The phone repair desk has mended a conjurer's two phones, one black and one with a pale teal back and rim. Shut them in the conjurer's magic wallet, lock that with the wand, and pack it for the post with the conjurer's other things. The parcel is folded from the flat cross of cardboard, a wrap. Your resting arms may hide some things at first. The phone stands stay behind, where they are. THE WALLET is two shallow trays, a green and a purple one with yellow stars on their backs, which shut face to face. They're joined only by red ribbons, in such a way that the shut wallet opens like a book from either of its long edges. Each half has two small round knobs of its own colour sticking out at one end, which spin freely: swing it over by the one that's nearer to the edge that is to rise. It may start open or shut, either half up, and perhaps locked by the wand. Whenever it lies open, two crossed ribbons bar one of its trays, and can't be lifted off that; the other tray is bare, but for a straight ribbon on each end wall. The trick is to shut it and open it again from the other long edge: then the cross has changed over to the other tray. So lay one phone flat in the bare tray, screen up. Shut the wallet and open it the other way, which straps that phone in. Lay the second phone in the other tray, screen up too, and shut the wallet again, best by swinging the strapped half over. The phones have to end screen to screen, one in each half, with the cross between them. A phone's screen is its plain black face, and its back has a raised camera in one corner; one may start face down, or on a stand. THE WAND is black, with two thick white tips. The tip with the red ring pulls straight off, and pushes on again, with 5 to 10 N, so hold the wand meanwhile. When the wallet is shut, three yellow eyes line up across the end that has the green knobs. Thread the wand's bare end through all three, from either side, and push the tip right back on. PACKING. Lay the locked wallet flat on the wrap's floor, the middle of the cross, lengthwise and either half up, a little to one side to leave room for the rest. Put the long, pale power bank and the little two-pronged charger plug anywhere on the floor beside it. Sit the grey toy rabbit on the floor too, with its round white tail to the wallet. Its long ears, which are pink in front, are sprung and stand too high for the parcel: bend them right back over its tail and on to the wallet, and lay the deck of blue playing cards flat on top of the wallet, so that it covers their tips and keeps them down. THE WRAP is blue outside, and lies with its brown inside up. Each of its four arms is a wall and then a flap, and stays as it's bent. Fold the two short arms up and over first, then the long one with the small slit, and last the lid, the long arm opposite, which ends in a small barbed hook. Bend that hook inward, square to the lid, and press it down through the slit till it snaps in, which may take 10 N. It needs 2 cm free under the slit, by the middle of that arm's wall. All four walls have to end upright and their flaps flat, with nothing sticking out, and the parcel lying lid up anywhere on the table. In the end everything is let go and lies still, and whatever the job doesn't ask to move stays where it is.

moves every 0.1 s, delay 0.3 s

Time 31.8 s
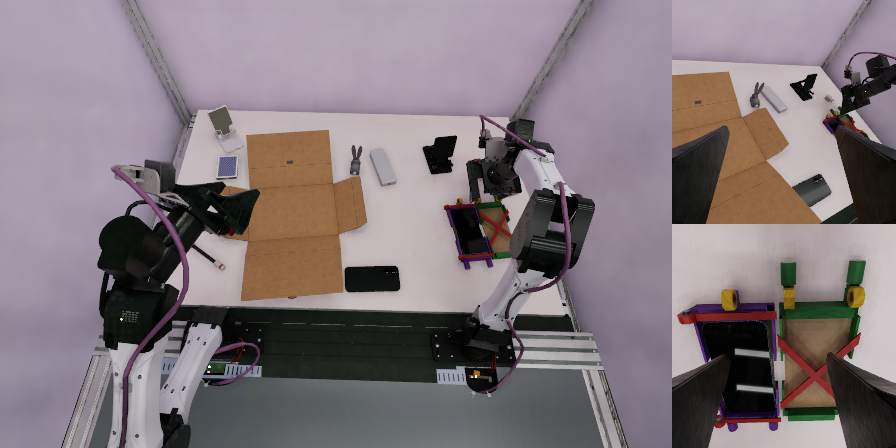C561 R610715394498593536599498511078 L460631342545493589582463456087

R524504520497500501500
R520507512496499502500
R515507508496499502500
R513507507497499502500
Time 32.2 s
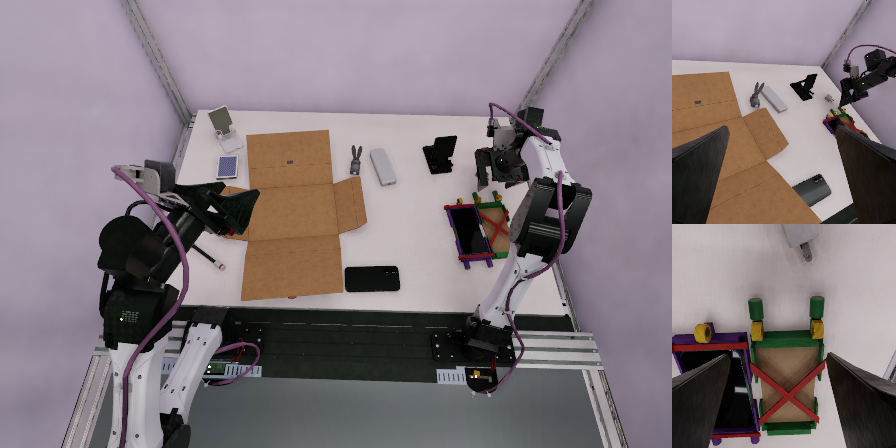C561 R617715404499593536599497510078 L460631342545493589582463456087

R511508504497499502500
R510506503498499502500
R509504503
R507503502
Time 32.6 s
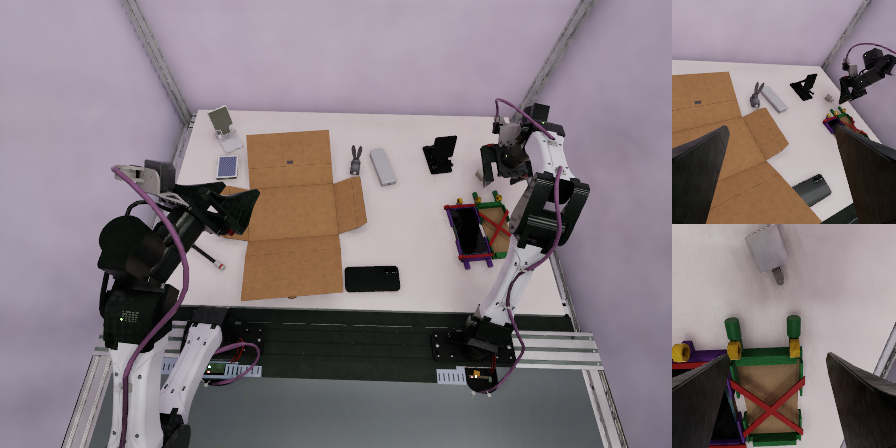C561 R622717408499594535600498509078 L460631342545493589582463456087

R506504501
R505506501
R505508501
R504507501
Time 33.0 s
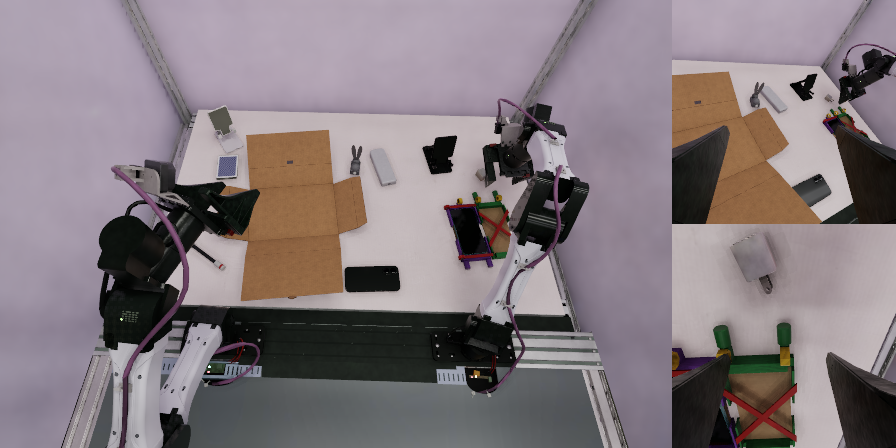C561 R625719409499594535600498510078 L460631342545493589582463456087

R504504501
R503501501
R503500501
R503500501
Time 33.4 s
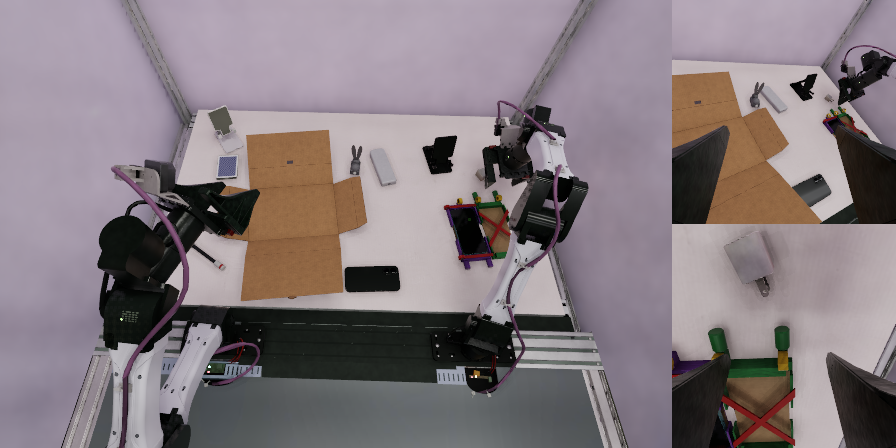C561 R625721409498594533600499510078 L460631342545493589582463456087

R503500501
R503500501
R503500501
R503500501
R502500500
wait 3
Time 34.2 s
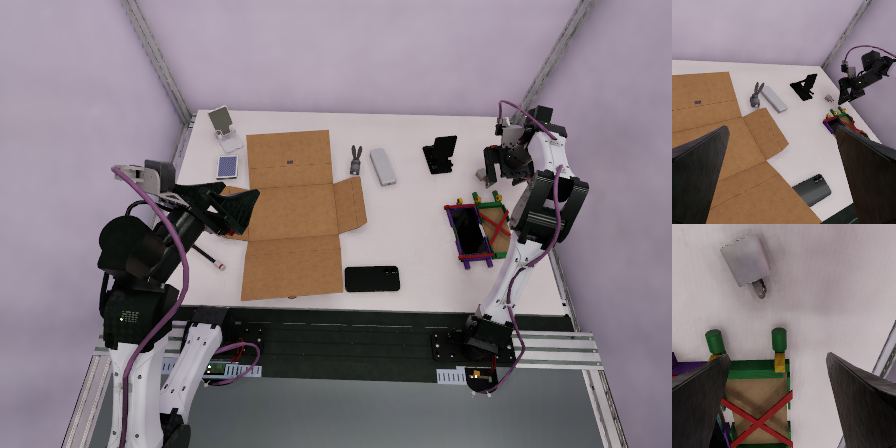C561 R626721410497594534599499510078 L460631342545493589582463456087

hold
hold
hold
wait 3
R500503501500500500493
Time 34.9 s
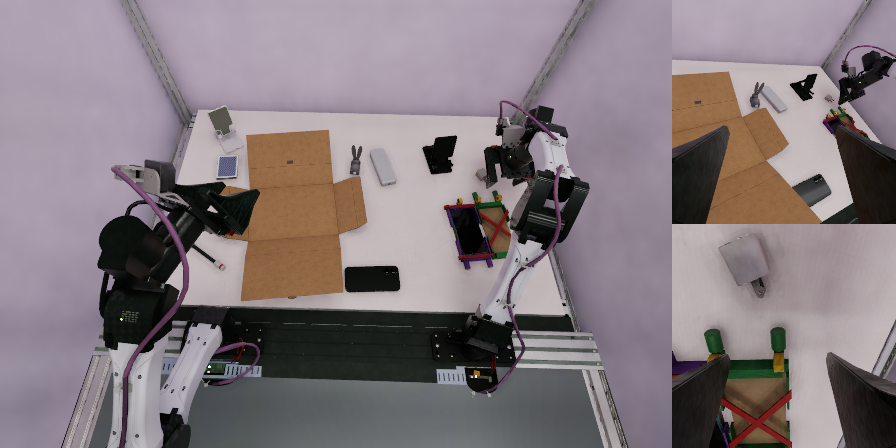C561 R626721410497594534599500510078 L460631342545493589582463456087

R500505501500500500493
R500511501500500500460
R500516501501499500465
R500515501501499500475
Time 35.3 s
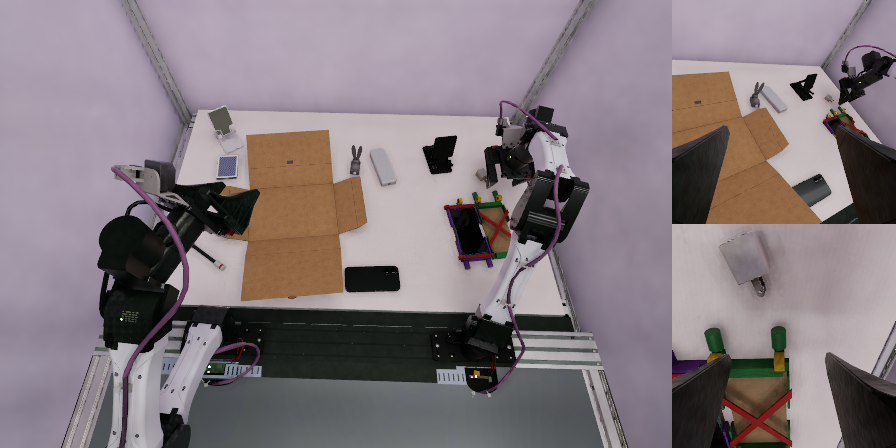C561 R626722409497594533599500510074 L460631342545493589582463456087

R499518500
R500517500
R500518500
R500516500
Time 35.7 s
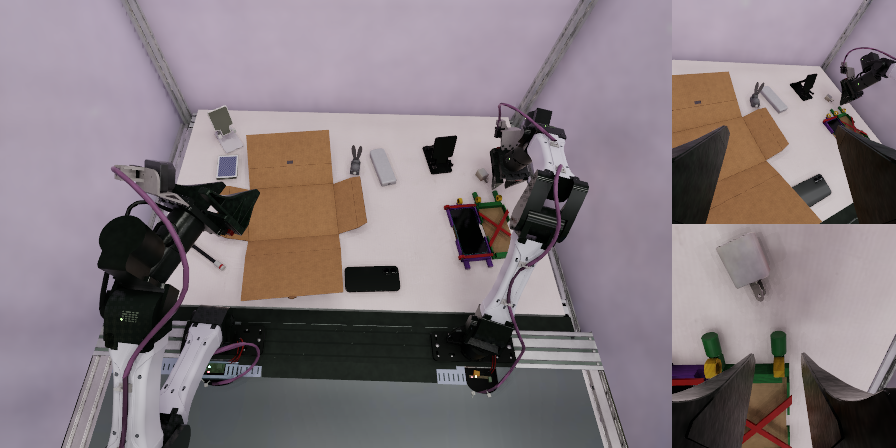C561 R626723410497594534599500511037 L460631342545493589582463456087

R500516500
R500516500
R499516499
R499516498
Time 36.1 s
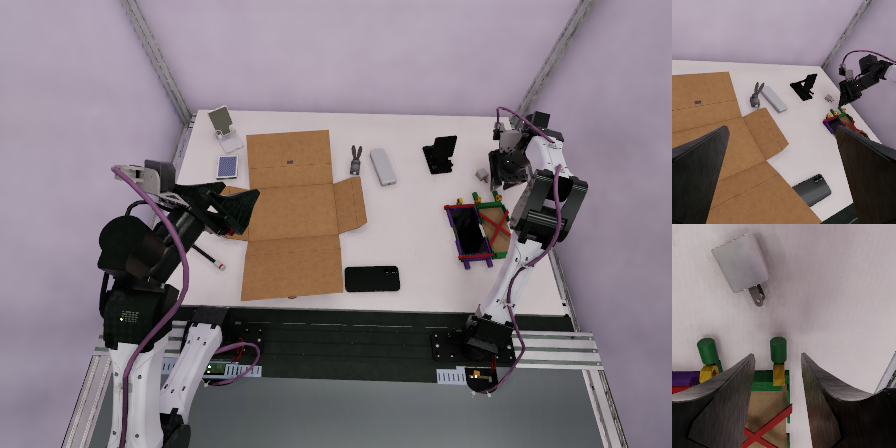C561 R626726410496594534599500511037 L460631342545493589582463456087

R499515498
R499512498
R499511498
R499509498
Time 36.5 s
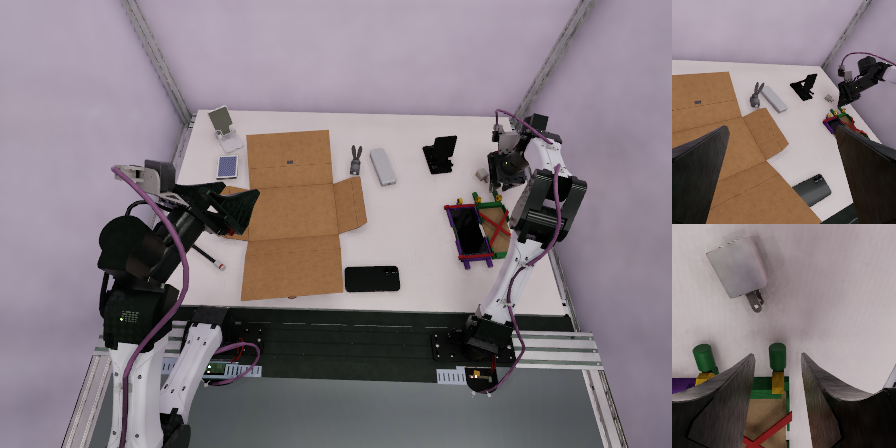C561 R626728410497594534599500511037 L460631342545493589582463456087

R499509498
R499509498
R499509498
R499509498
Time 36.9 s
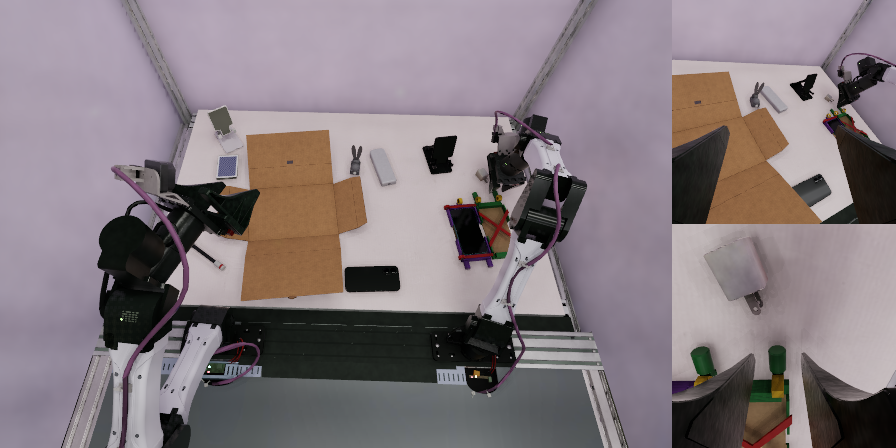C561 R626729410497594534599500511037 L460631342545493589582463456087

R499509498
R499509498
R499509498
R499508498
R499505499
R500502500
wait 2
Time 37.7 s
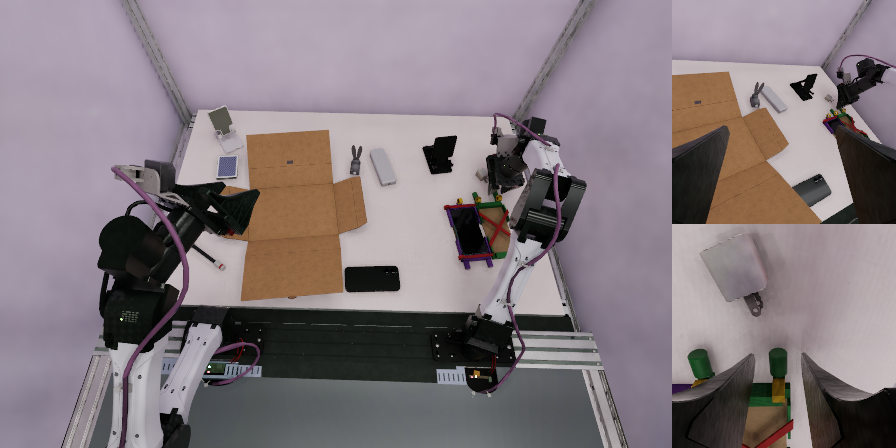C561 R626731410496594534599500511037 L460631342545493589582463456087

hold
hold
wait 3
R500500500500500500464
R500500500500500500464
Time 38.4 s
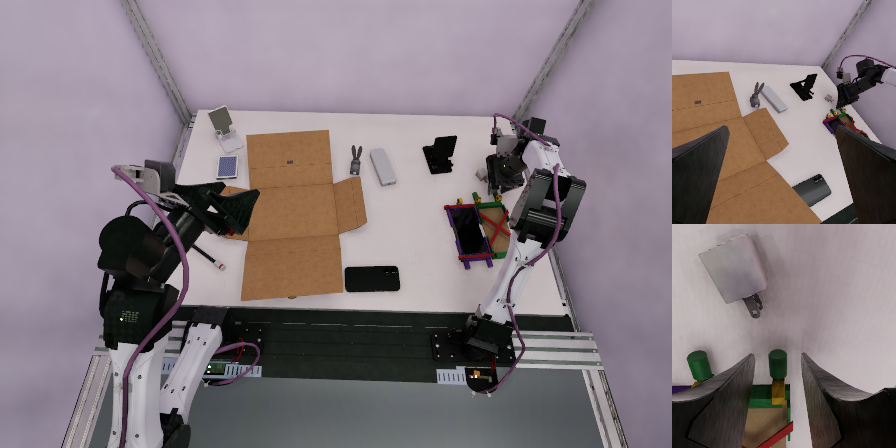C561 R626731410496594534599500511037 L460631342545493589582463456087

R500500500500500500477
R500500500500500500487
R500500500500500500487
R500500499500500500487
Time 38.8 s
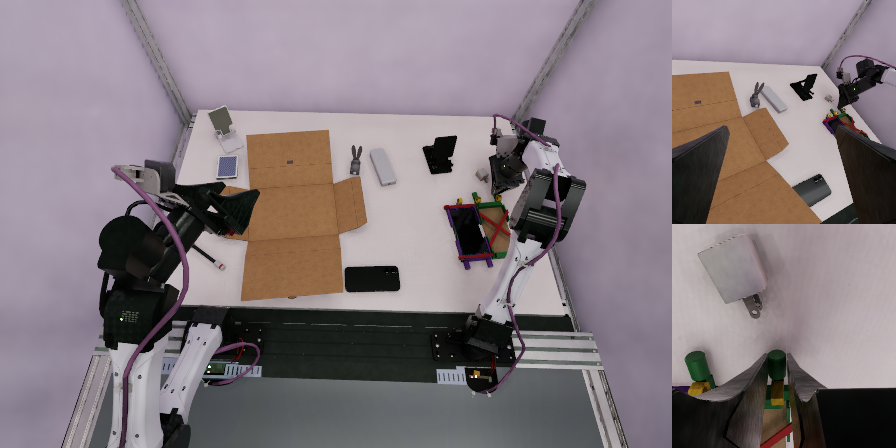C561 R626731410496594534599500511014 L460631342545493589582463456087

R500496500
R500493500
R500484499
R500475499
R497466499
R494457499
R489452498
R487449496
R478446494
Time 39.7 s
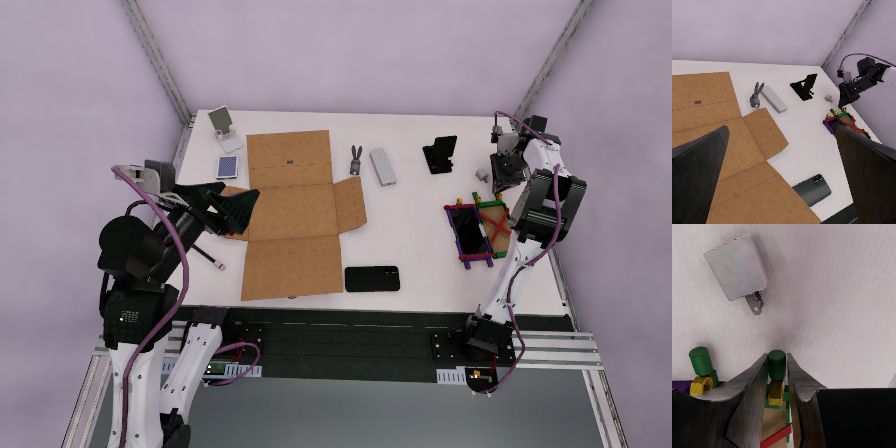C561 R626728410496594534599500512014 L460631342545493589582463456087

R471443493
R461444491
R455447489
R451459487501503500490
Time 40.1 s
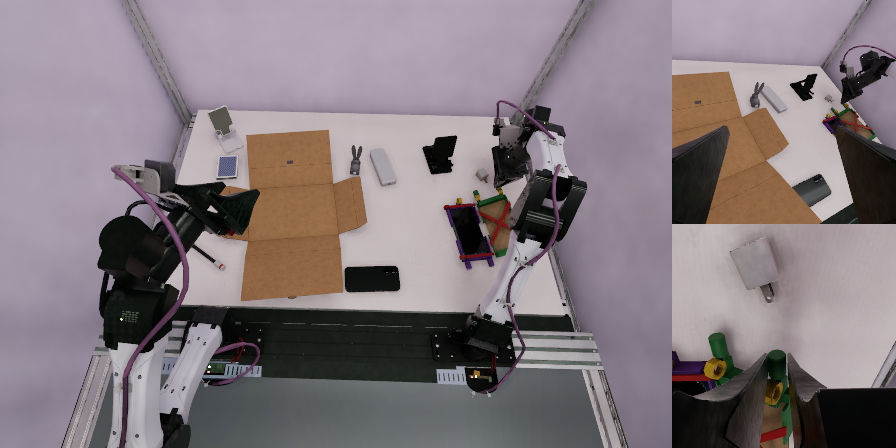C561 R624721410495594533599501513015 L460631342545493589582463456087

R451470487501504500490
R453486487501506500490
R455499488500506501490
R458512490500506501490
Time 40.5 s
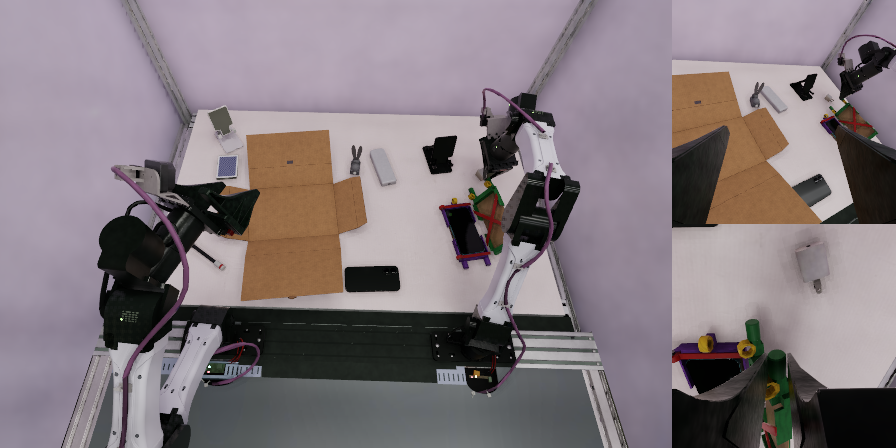C561 R613712410495594533599500516015 L460631342545493589582463456087

R463522492499506501490
R478521494498506500490
R488523497498506499490
R496521498499506497490
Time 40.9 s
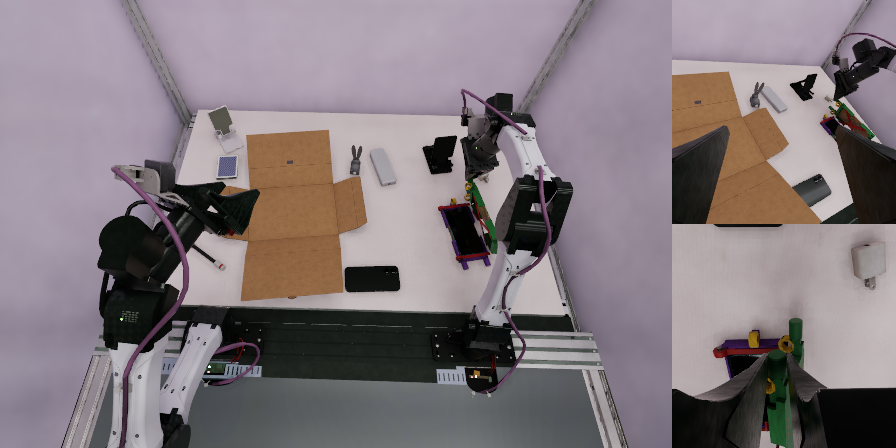C561 R596710407494593535599500517015 L460631342545493589582463456087

R501517499499506497490
R501518498499505496490
R504515499499504495490
R503515499499504495490
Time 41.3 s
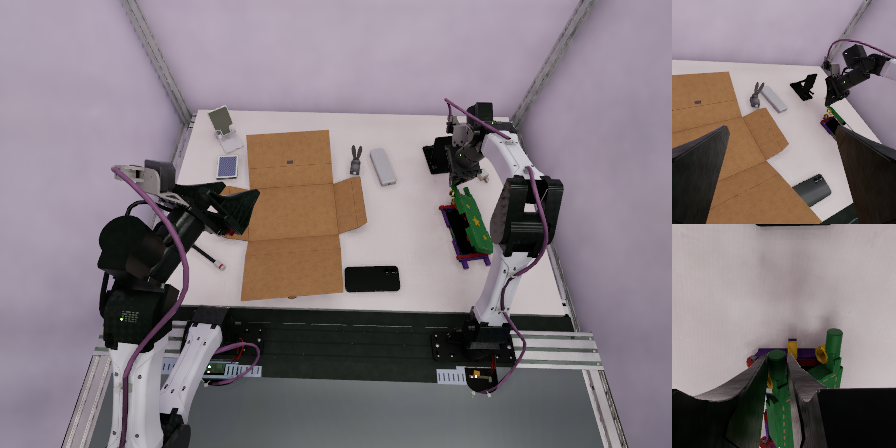C561 R588716406491593535599504516015 L460631342545493589582463456087

R505514499499504495490
R505513499499504495490
R506513499499504495490
R506512499499503495490
